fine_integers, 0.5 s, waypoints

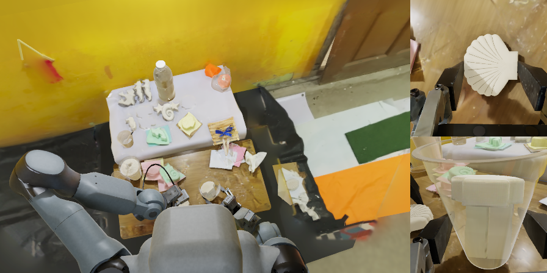R 308 -50 52, 69 68 -26, 70 -71 -1, 69. L 262 69 22, 16 -29 -94, -87 -49 1, 54. Camera -6 -13 1285, 42 -3 -91, -7 -100 0
30829,-5015,5237,-20189,-8221,-15434,6944,26244,6936,2243,25294,-14850,4297,5434

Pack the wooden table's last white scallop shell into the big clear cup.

30824,-5001,5240,-20195,-8211,-15432,2836,28037,6284,14839,25194,-14820,4441,1356
